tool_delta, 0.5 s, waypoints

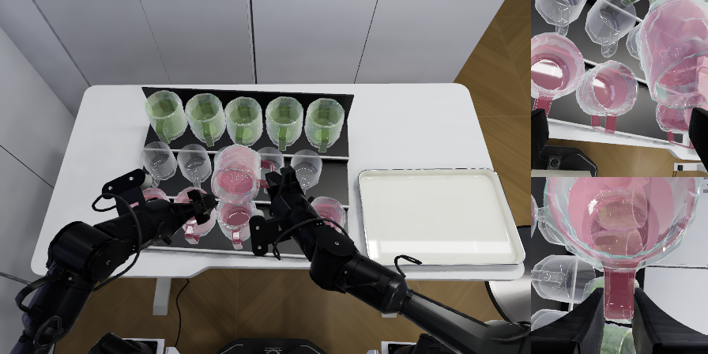R -1 619 310, -39 43 81, -4 -89 45, 18. L -158 603 250, 33 76 56, 88 -46 12, 99. Camera 881, -2 89 46, 100 2 0

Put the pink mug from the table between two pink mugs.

R506488501512486549482 L492464501517521522501
